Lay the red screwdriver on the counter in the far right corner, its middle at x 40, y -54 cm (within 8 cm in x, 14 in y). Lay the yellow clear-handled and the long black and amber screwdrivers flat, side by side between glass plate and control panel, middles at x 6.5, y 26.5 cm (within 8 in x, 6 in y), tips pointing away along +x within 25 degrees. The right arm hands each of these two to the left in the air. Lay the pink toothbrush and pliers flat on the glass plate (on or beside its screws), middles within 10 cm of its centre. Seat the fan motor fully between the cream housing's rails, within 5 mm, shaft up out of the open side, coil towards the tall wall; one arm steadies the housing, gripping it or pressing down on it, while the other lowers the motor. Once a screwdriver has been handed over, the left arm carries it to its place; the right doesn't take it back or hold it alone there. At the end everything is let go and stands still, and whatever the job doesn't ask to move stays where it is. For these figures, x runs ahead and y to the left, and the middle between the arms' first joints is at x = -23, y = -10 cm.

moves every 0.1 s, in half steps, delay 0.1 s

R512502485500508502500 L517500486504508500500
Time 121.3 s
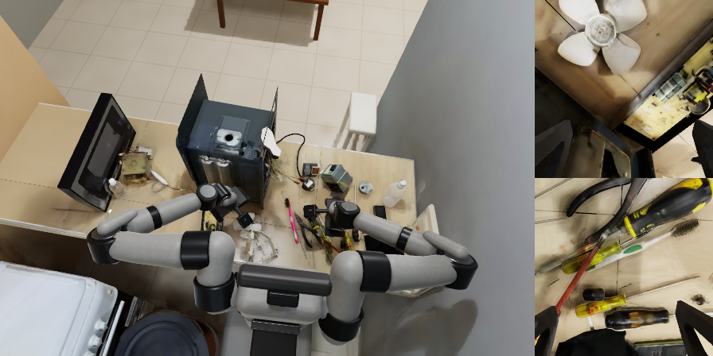C562 R565780353500600500509500600089e615692294 L474780365498600502423500436090e412692309

R526508461501518506495 L532496478508516497500
R540510445501526506488 L550496460508522495500
R545514437499530506490e501454439 L550496460510524497500
R546512439499530508489e493446438 L556498458510524497500e511492505
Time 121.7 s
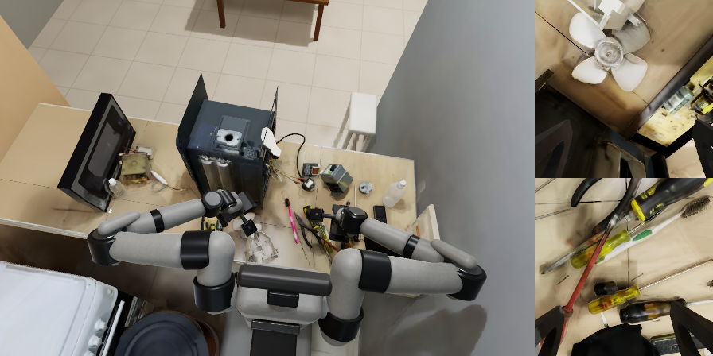C562 R571782345497600503524498597077e616688286 L483779358500600508414504449090e413692310

R548506442501530508493 L557498466508524497500e516492514
R553502452505530506489 L563488487510522497494
R548510438501530508493 L568484499510522499494
R541512435501530510489 L573498484500518500489
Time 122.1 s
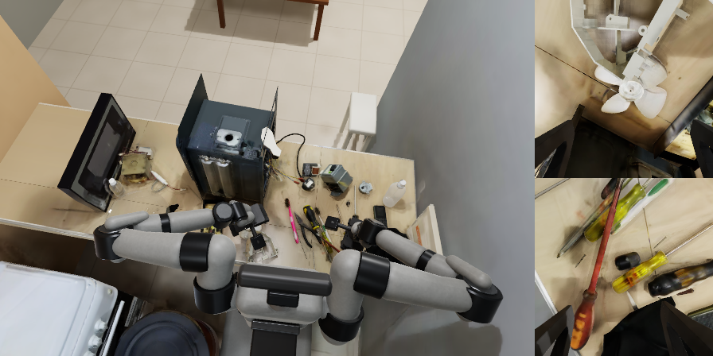C562 R581783335493600507543497590061e614679274 L494780352502599511408506462083e416695315

R543510435501532510492 L577500486496516500492e539524564
R544516439501532508489 L576502498492512503485e552522573
R544524441501530506493 L574498510493510507489
R527544457501522506494 L581494521492508505482
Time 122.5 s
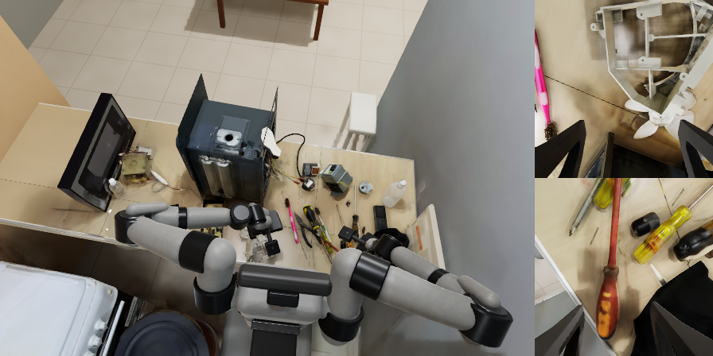C562 R589786324489599511560498580046e611674266 L508781349499600505405501470063e424701326

R513560470499516506500e507524513 L578500516487506505488
R498548484499508506500e510528519 L575508520489506505483e575518562
R490522505 L574516514490506503490e576510554
R494502521 L564522519498508498488
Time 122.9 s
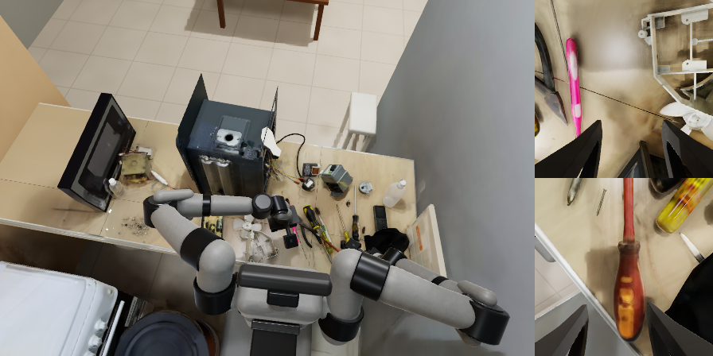C562 R591795319488599510565500576044e612676266 L522784352494600496404493474038e436708338

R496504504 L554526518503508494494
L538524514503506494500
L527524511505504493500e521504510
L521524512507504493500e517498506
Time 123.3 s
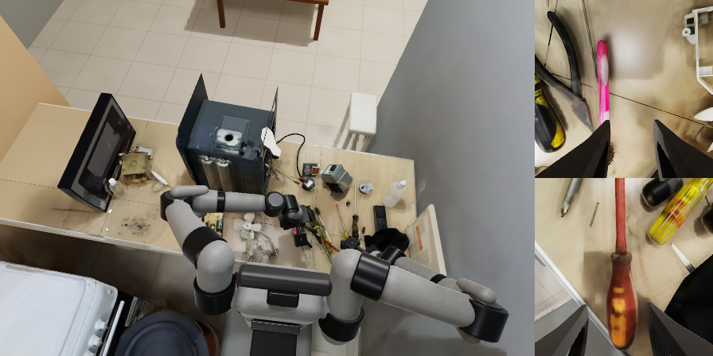C562 R591795320488599511565500576044e612676267 L530789354498600498403497477032e444711342

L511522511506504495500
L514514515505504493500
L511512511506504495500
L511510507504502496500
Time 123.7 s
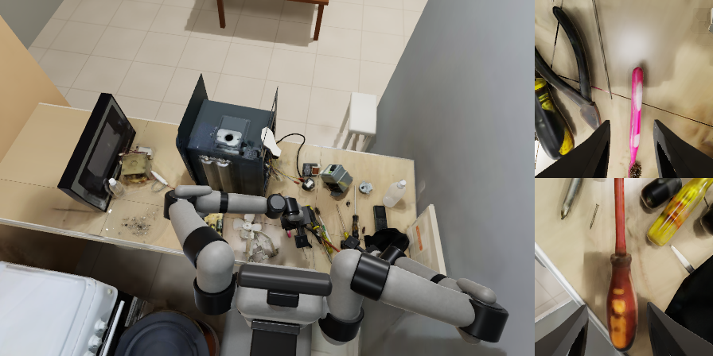C562 R591795320487599511566500576044e612676267 L531793356500600502402500479032e445712343

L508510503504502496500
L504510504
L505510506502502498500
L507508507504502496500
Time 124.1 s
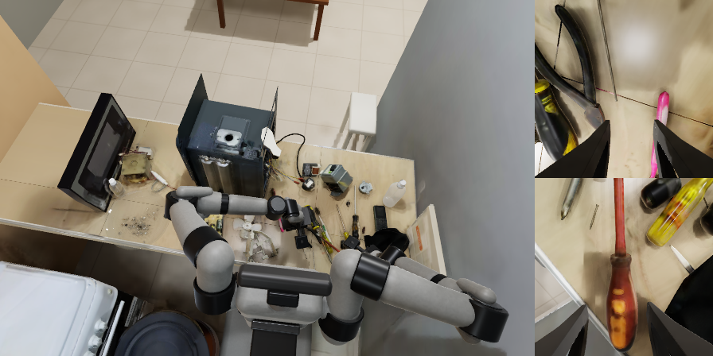C562 R591795320487599511566500575044e612676267 L532795357501600503402502480032e446714343

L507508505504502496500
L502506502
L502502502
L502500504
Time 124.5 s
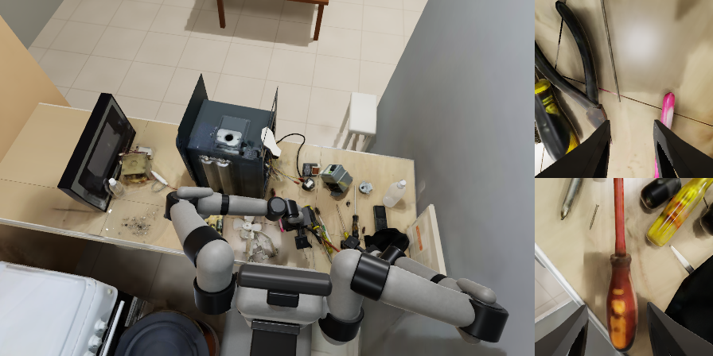C562 R591795320487599511566500575044e612676267 L533796357503600504402503480032e446714343

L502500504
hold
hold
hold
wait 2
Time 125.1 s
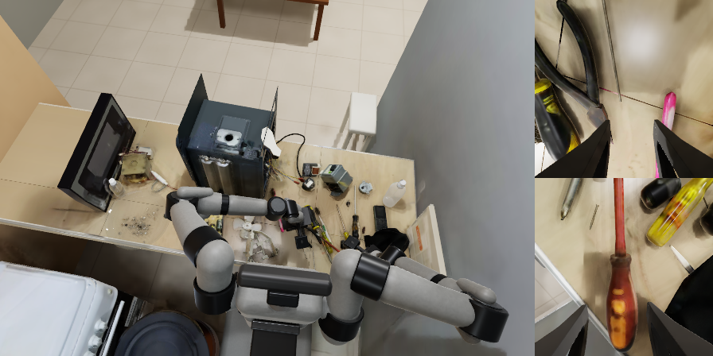C562 R591795320487599511566500575044e612676267 L533796357503600504402504480032e446714343

L486502516506500503500
L471504529513500505500
L460506535515498506500
L458504535513498507500
L465502530511498507500
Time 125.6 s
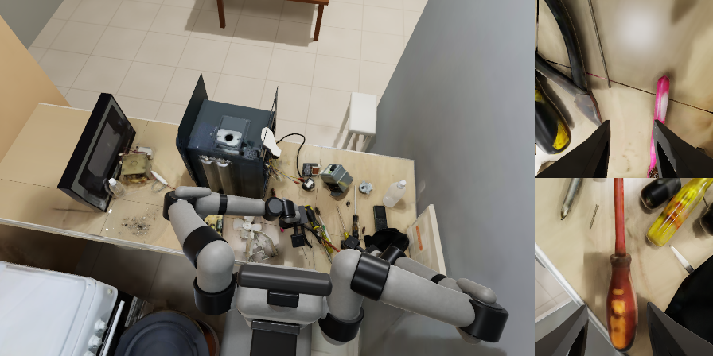C562 R591795320487599511566500575044e612676267 L529797361501599512402503482032e445712342

L471502525509498505500
L474502519508496503500
L478502517506496503500
L481500514504498504500
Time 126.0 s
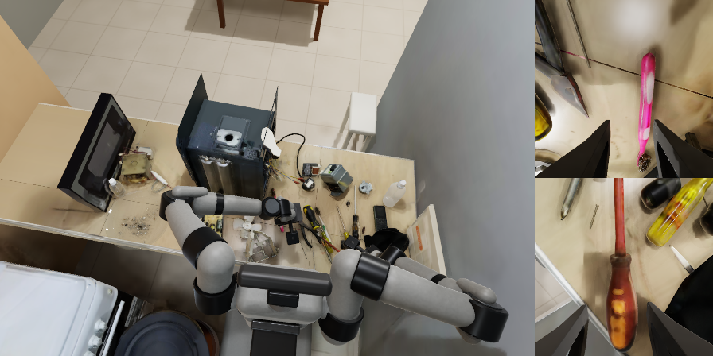C562 R591795320487599511566500575044e612676267 L524797365498598518402501481032e443711341

L485498514504498504500
L483502514504498504500
L481504512504498504500
L481502512
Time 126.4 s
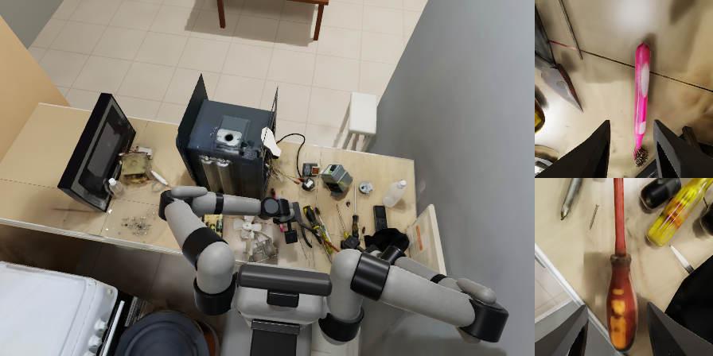C562 R591795320487599511566500575044e612676267 L523797367497598520402500482032e443710341

L483500512504496502500
L487500509
L490500505
L494498503
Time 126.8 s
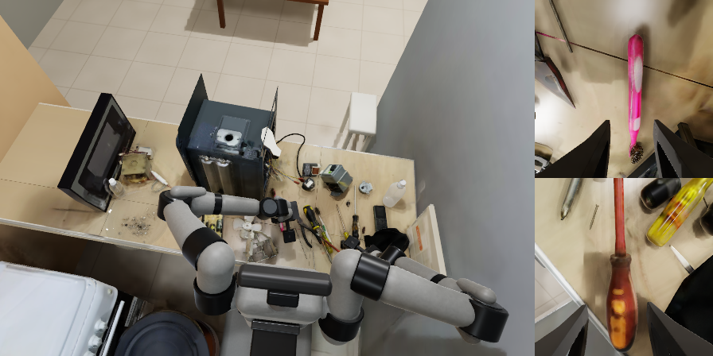C562 R591795320487599511566500575044e612676267 L522798368496598522402500481032e442710341

L494498505
L492500505
L494500503
hold
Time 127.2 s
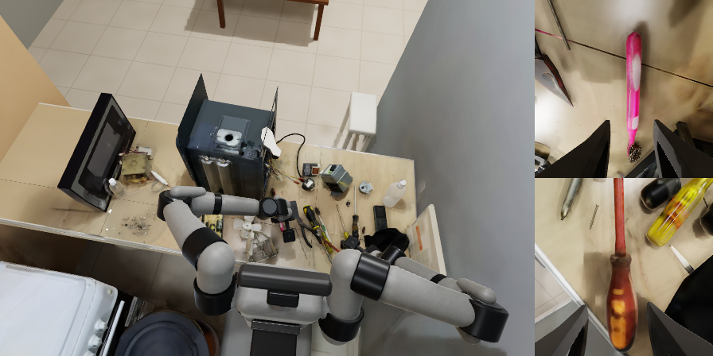C562 R591795320487599511566500575044e612676267 L521798369496597522402500480032e442709341

hold
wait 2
R495516507 L499520506
R491534513500500498500 L497540512
R485552514 L497552512
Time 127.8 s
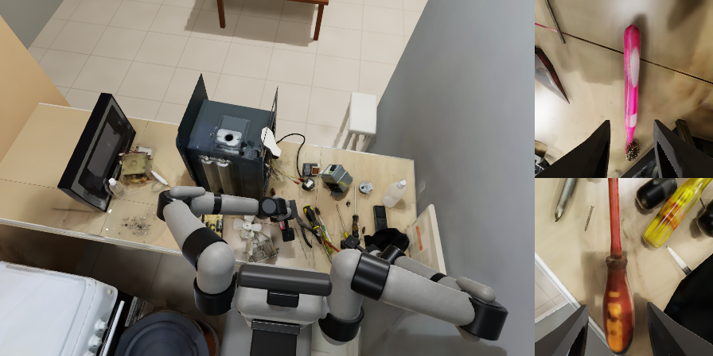C562 R591798322488598513566498575044e613679270 L519800372495597524402500478032e442711341

R483562510 L506554501
R488554501 L512538497
R486540498 L510526495
R492520497498500500484 L511510495500504498485
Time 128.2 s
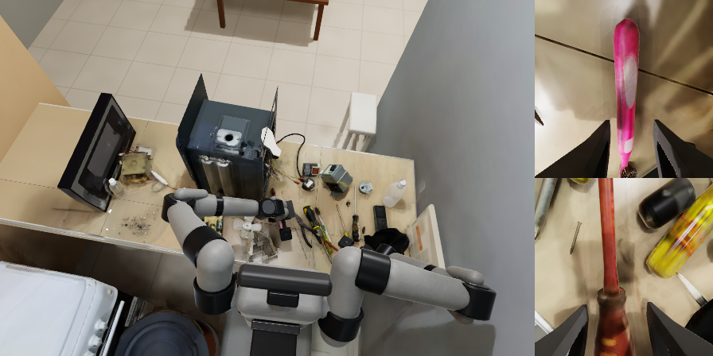C562 R589808324488599511566499575044e616686278 L519808373495597523402500479032e444715341

R494508501498498500484 L509504493500504498485
R498502500498498500493 L509502493498504498494
L507502493
L507502493
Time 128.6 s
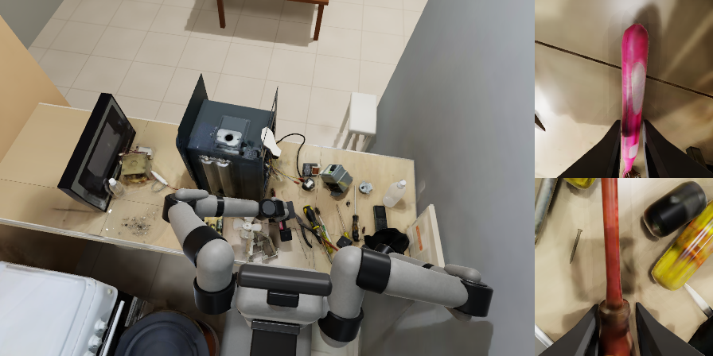C562 R588809324488599512565499576027e616688279 L519809373495597524402500480017e444715341

L508502495
L508502495
R500502496498500500473 L504500498500500500484
R500500498500500500473 L502500500500500500484
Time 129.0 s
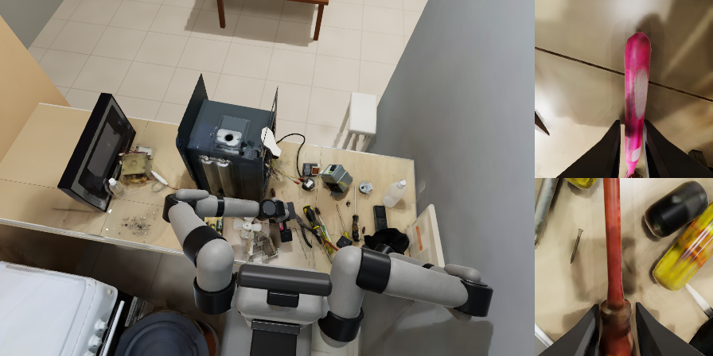C562 R588809324488599511565499576022e616688279 L520809373496597523402500481012e444715341

R500500498500500500479 L500500500500500500489
R500500498500500500479 L500500500500500500489
R500500498500500500479 L500500500500500500490
R500484498 L500486500
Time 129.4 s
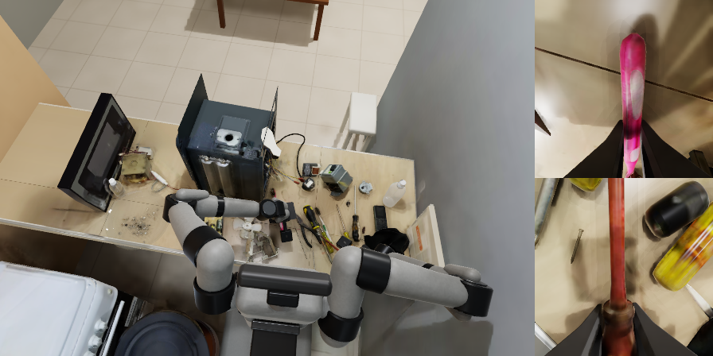C562 R588809324488599511565499576022e616687278 L520809373496597523402500481012e444715341

R498466498 L500470500
R500446500 L499456490
R502438502 L493448491
R504456502 L489462495
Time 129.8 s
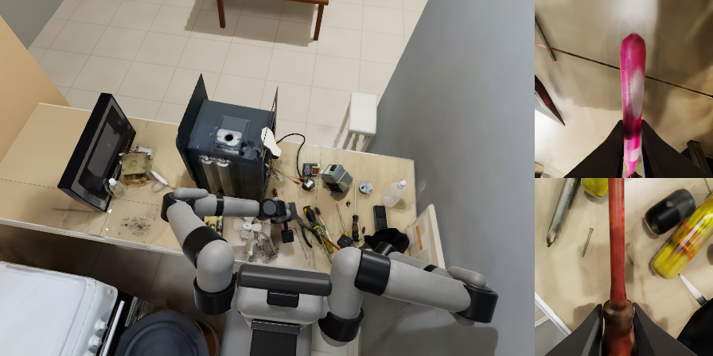C562 R588801324487599510566501575022e615683275 L521802370497597522402501482012e443713341

R504480502 L490478499
R500492498 L490486499
R500492498 L492486499
R500492500 L492486499
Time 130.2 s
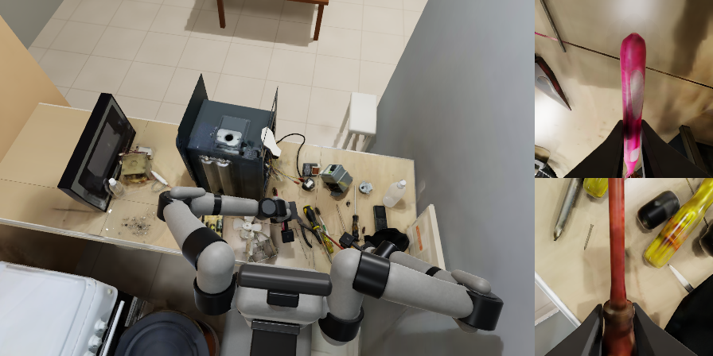C562 R588798324487599511566500575022e614680272 L521799369497597523402501482012e442710341

R500492500 L492488499
R498492500 L494488499
R498494500 L494492499
R500496500 L492494501
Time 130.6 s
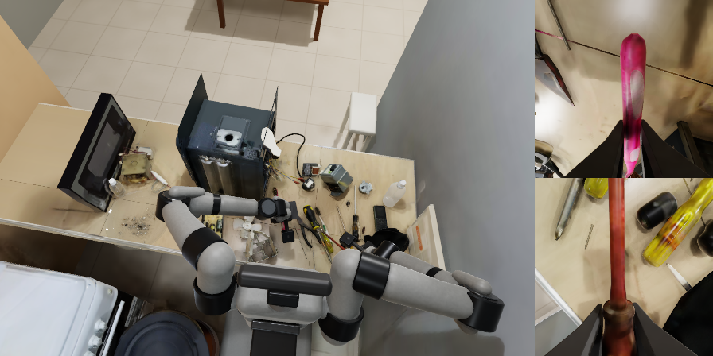C562 R588797324487599511566500575022e614679272 L521797368497597523402502482012e441709341

L490498503
L492498503
L492498503
L492498503
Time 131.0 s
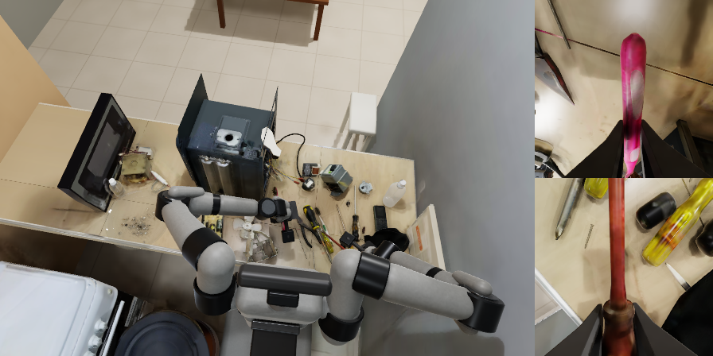C562 R588797324487599511566500575022e614679271 L521797369497597523402501482012e441709340

L494498501
hold
hold
hold
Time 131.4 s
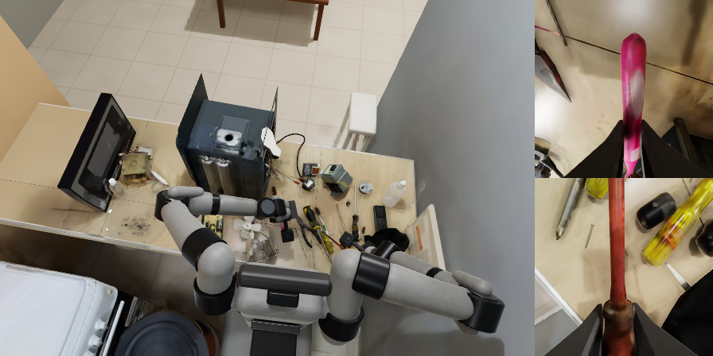C562 R588797324488599511566500575022e614679271 L520797369497597523402501481012e441709340

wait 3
R500486516502498500490 L504494481504490504490
R500474534504496498490 L508488461509480507490
R502462554508494495490 L522482441513478507490
R503454566510494495490 L531474436515476506490
R497454567508492497490 L527474433515474508490
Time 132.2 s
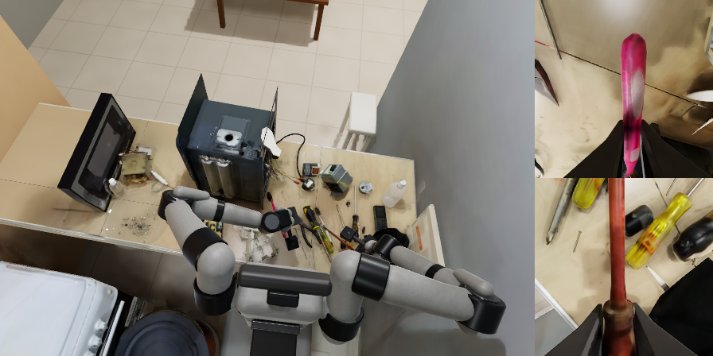C562 R589790331490599513563496577022e613678272 L519794358484595528408496462012e447710342

R497454567508492497490 L523472435517472508490
R497458567510492497490 L507472439513470507490e600466529
R497460569510492497490 L496470444511470505490e611436526
R499466568508492497490 L474470469508476503490
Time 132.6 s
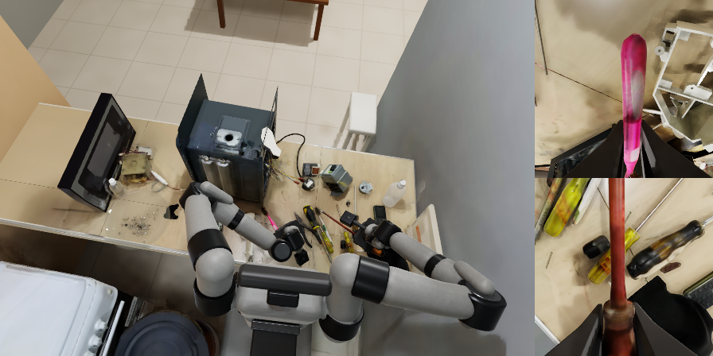C562 R589782344492598518558490581022e614678274 L517790345470590530421494439012e459707346

R502468572508494495490 L462476480502480500490
R504476574508494495490 L437488493496482498490
R500478576508492497490 L426494504494484499490e425474480
R500484576506494497490e497508547 L427496512493486495490e414470471
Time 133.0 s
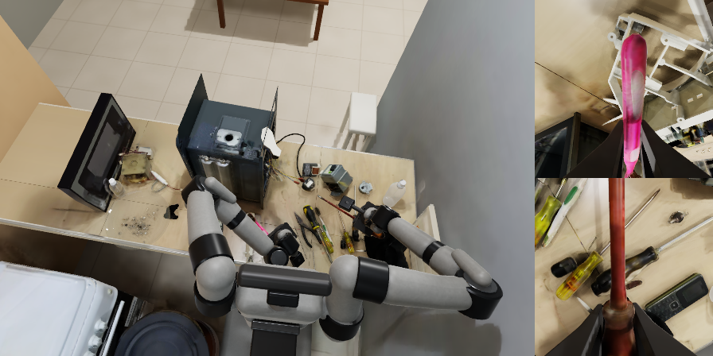C562 R589777357493597522554486583022e614679281 L506787341466591523430492429012e457700345

R503488580508494497490e495510551 L431494514493488495490
R499492581508492497490 L433492515493488495490
R495496579506492499490 L431494514491488495490
R497496583508492499490 L431496510491488495490
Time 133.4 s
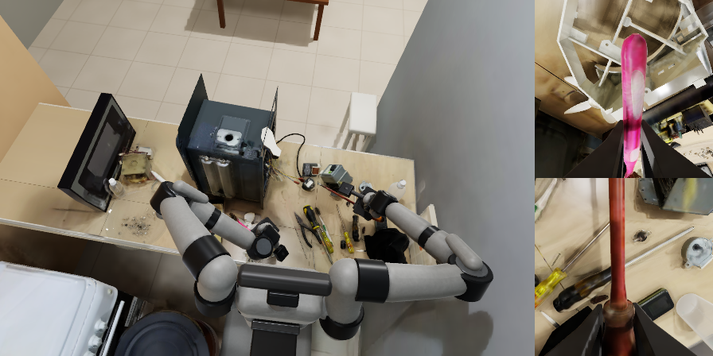C562 R591775372496597525551480584022e614682290 L492785344468593516435490425012e439694336

R497500579508492499490 L429498510491488495490e426466434
R494504575506494499490 L429498510491488493490e436460431
R495500579506494499490 L429494514493488493490
R495500579508492497490 L431490518495488494490
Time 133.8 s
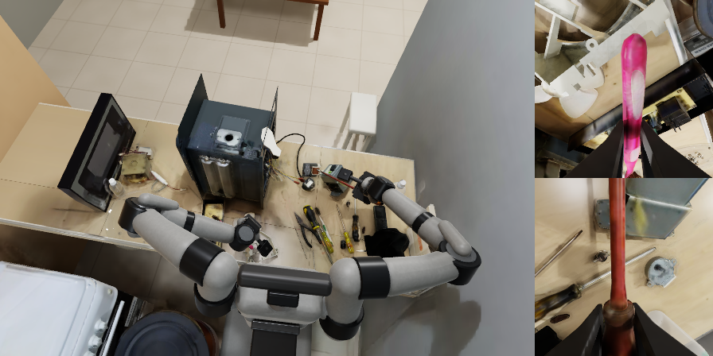C562 R592775387497596529547476585022e612686299 L478785344470595506441486420012e425688323

R495502579508492497490 L429492512493486495490
R492502577506492499490 L429494512493488495490
R493500579506492501490 L427494514493488495490
R495500579506492499490 L425496514492488497490
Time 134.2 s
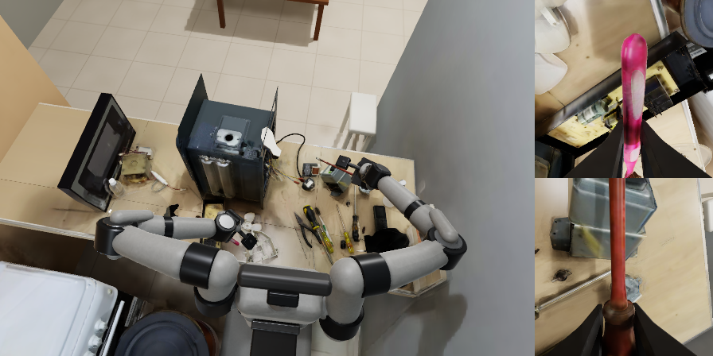C562 R593775400498595532543472586022e610690307 L466784345474596498446483417012e418682310

R496502577506494499490 L425494516494488497490e493468452
R500504574506494499490 L427494514493488495490e497470456
R510506571506492499490 L427490516495488494490
R527510561504494502490 L427494514496488496490
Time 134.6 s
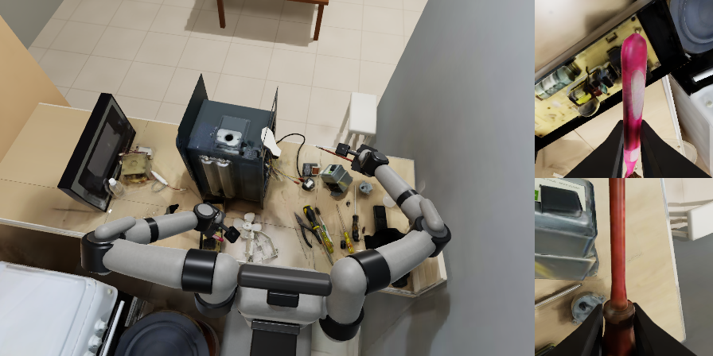C562 R596775417499593536538467586022e605696316 L450783346478597488454478414012e416676300

R540514552504496502490 L428496518498488496490
R550518537 L429500514500488498490
R553522526 L429502512502488498490
R555530520 L430506508504488498490
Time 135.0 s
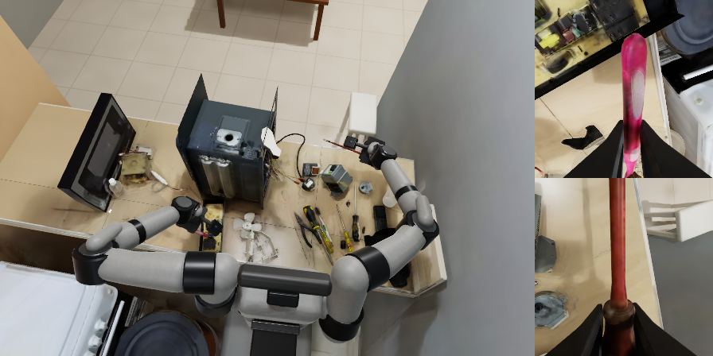C562 R607777425499593538537465586022e602701322 L436782349480597485461478410012e415675294

R554538516 L427508510506486499490
R539554510 L428510508508486501490
R527566505 L430512508510488503490
R508576499 L430516508514488502490
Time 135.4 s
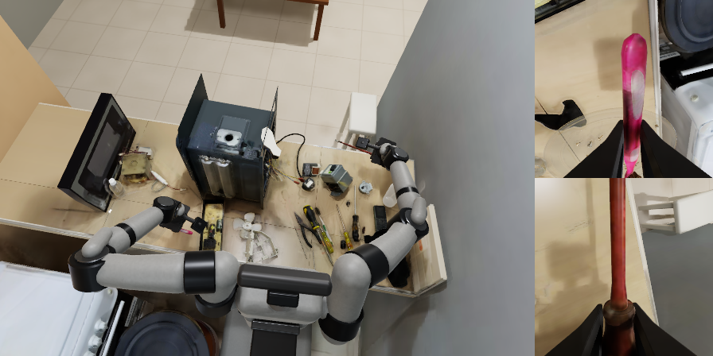C562 R618784427500592538537465586022e599706325 L423784350481597488470482406012e415674291

R500580496 L428516508517488504490
R495580494 L428518504517488506490
R496578496 L430520506519488506490
R492564497 L426520504519486506490
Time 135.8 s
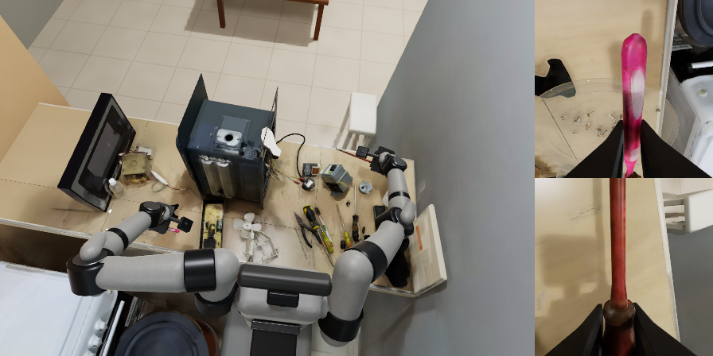C562 R621798426499593537537466586022e594715329 L410787352479598498478494403012e415674289

R486554498 L424520500517486506490
R488538501 L439518499513488505490
R488528499 L458514499510490503490
R490518497498498502515 L454520507510492503490
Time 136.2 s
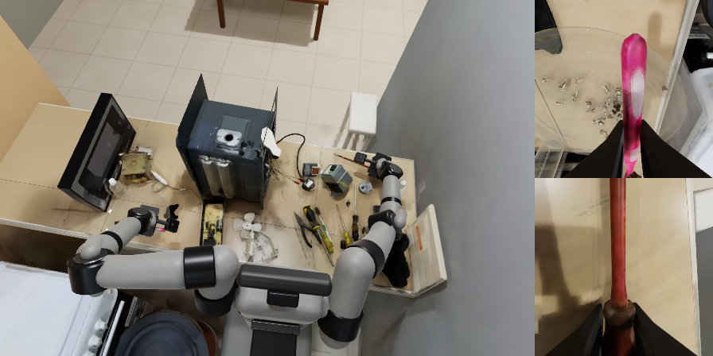C562 R621808425500593537538466586022e591722330 L396791353476597508488505401012e414676290

R488508501500498502515 L443526510509490505490
R486504504502498504513 L463522508504494504490
R488504503 L492528519498502496490
R490504501 L499536524491504495490
